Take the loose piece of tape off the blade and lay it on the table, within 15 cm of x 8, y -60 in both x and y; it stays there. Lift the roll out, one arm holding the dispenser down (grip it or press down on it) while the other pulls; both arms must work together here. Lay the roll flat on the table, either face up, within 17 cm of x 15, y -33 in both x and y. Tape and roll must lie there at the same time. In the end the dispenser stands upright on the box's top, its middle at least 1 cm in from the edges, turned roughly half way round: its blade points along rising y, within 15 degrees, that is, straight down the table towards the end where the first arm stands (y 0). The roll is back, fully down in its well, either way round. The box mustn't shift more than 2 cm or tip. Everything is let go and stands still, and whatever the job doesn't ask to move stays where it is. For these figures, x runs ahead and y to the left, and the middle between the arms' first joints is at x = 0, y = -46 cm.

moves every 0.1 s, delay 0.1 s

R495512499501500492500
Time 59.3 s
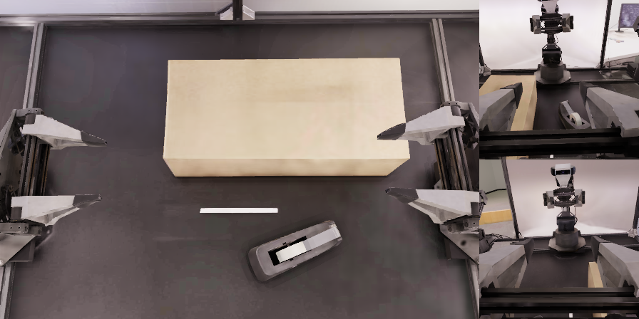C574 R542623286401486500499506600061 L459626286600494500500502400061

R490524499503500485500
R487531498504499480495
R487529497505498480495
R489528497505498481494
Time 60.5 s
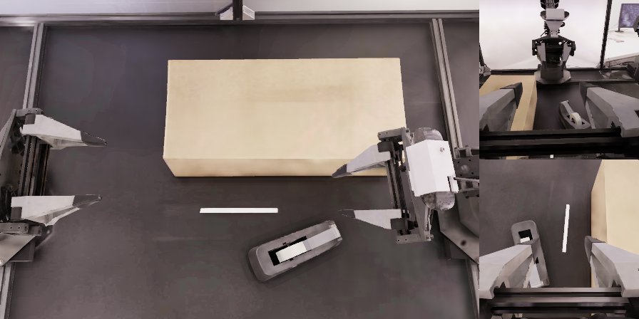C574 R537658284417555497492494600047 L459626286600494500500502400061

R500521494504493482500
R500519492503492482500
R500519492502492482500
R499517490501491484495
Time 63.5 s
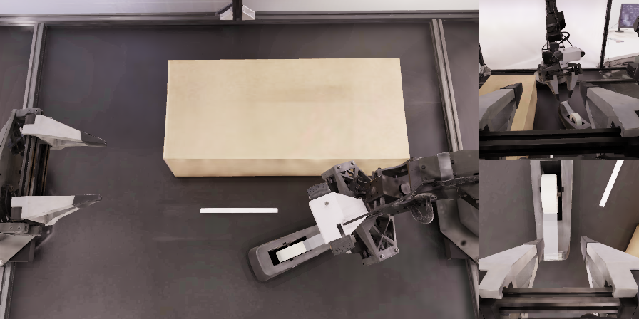C574 R537683277459590485465499594039 L459626286600494500500502400061

R503516491
R502515491
R502513493
R501511495
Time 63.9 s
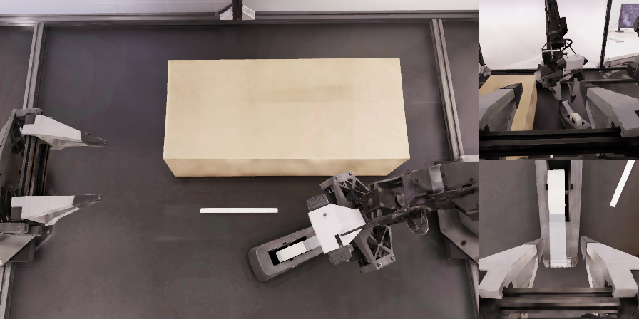C574 R537689274459590485465499594039 L459626286600494500500502400061

R501509496
R501505497
R501504496
R501505497
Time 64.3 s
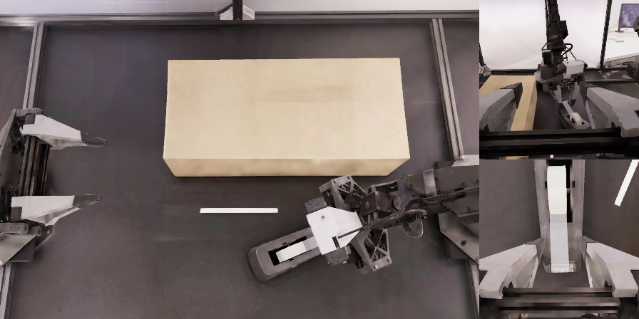C574 R537693274459590486466499594039 L459626286600494500500502400061

R501506497
R501506497
R501503497
R501500497
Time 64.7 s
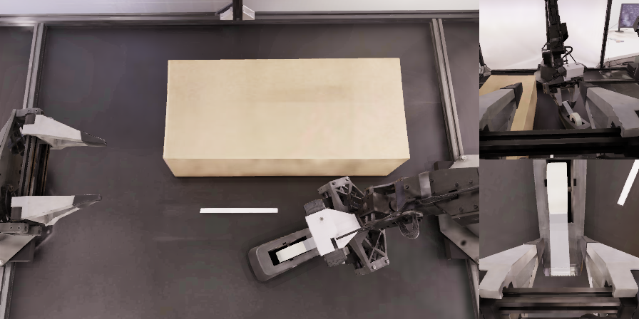C574 R537695274459590486465499594039 L459626286600494500500502400061

R502499497
R501499497
R501499497
R501498497
R501497497
R501498497
R501497498
R501498497
R501497497
R501497497
R501498498
R501498497
R501497497
R501498497
R501498497500499501473
R501497497500499501473
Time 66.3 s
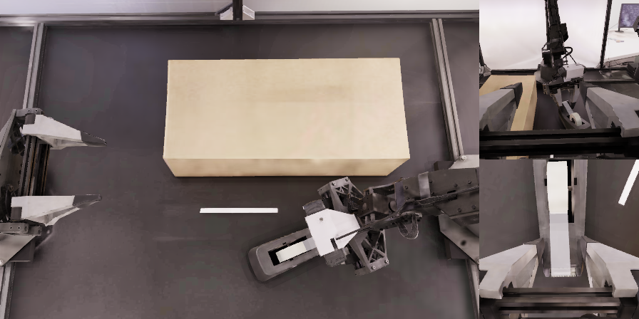C574 R537696273459590486466499594033 L459626286600494500500502400061

R501498497500499501485
R500498499500499501495
R500498499500499501495
R500497499500499501495
R500498499500500501505
R500497499
R500486500 L511506496498501507500
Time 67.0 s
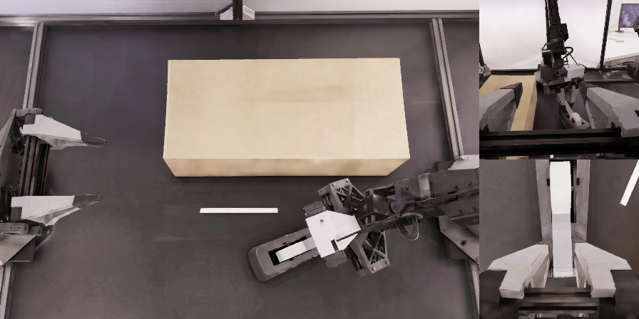C574 R537696273459590485465499594017 L459626286600494500500502400061

R500475499 L522513493496502514500
R502469500500501500500 L530515489495503519500
R503469501500502501500 L532513487496504519500
R513479504501508499500 L532515485496504520494
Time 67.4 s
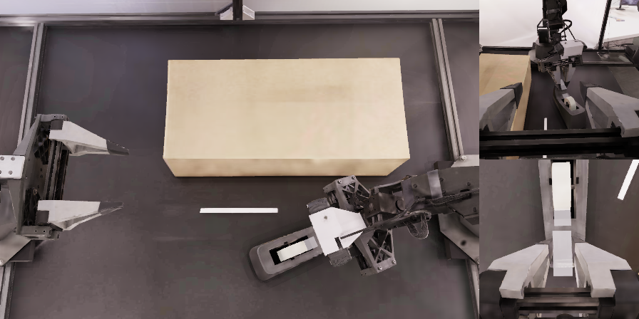C574 R540691273462591486467501594017 L467633285599512498498497400061

R521487507502513496500 L531515484496504519494
R530496508503514494500 L531516483495503519495
R534502508503514493500 L531517483495502519500
R532508508503513493500 L530518481496502518500
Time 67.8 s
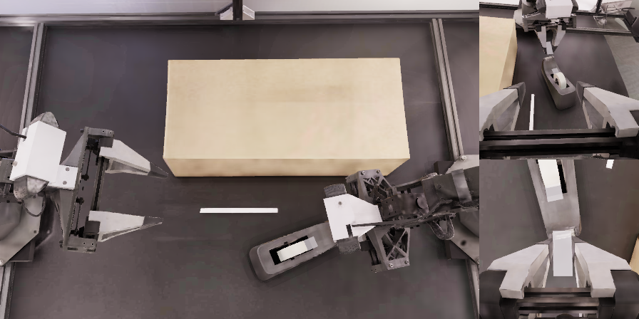C574 R547688276466594493485502599017 L477641280593537493496490401055

R530513508502512494500 L529518481497502517500
R520509505502506497500 L520509486498501511500
R516517504501503498500 L520509490499498510495
R516527503501503498500 L525512492500496512495
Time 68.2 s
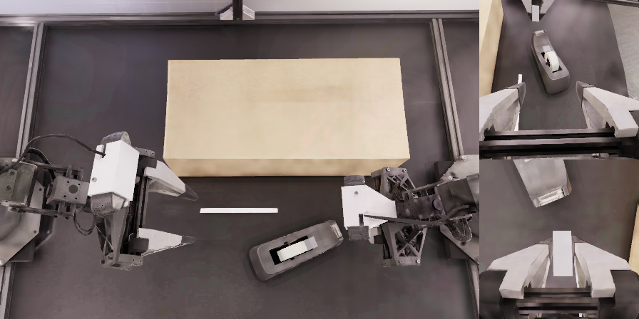C574 R556692279472596499500501600017 L486650275583556491499485401053

R512525502 L522509493501497509500
R508522501 L523510496502495508500
R506520500501499500500 L528512497503493509500
R505518500 L526511497504494508500
